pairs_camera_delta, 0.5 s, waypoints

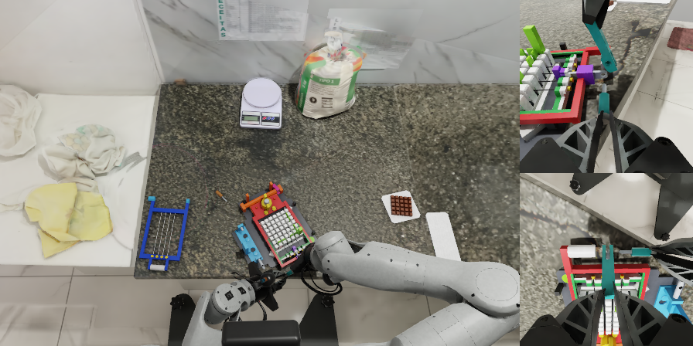R 134 248 1159, -17 21 96, -87 42 -24, 13. L 76 311 1201, 70 -11 71, 48 80 -35, 10. Camera 1236, 2 -47 -88

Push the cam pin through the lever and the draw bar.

R: position x=-1 y=+2 z=+8 rotation rx=-0.1 ry=+0.2 rz=-0.7 grip=-13 | L: position x=+1 y=-1 z=-1 rotation rx=+0.1 ry=+0.2 rz=-0.2 grip=-10
